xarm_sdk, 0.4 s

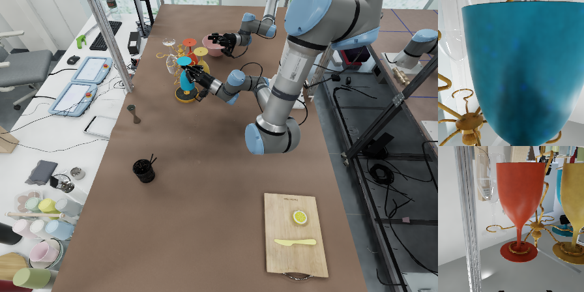R 450 -163 267, 74 59 33, -62 78 -1, 46. L 581 110 279, 85 -40 34, 42 91 0, 12. Camera 375 1109 1021, 1 -56 -83, -100 -3 1
right.set_servo_cartesian([449.7, -162.8, 267.0, -1.3, 70.5, 37.1])
right.set_gripper_position(442)
left.set_servo_cartesian([580.8, 110.3, 278.9, -0.5, 70.2, -25.4])
left.set_gripper_position(116)

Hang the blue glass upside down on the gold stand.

right.set_gripper_position(445)
left.set_servo_cartesian([572.3, 99.9, 277.0, 0.5, 70.1, -24.2])
left.set_gripper_position(1)
